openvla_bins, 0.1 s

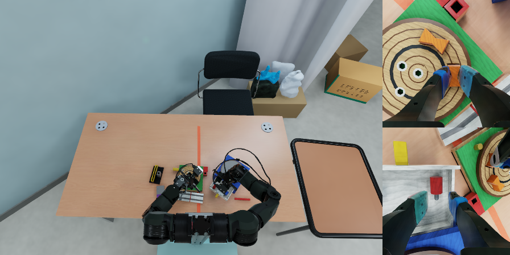R 146 322 1227, -48 52 71, -76 -65 -4, 21. L 21 311 1282, 37 16 92, 67 64 -38, 10. Camera 1320, 0 -51 -86

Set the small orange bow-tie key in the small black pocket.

128 128 128 128 128 128 57 127 126 126 128 127 128 0
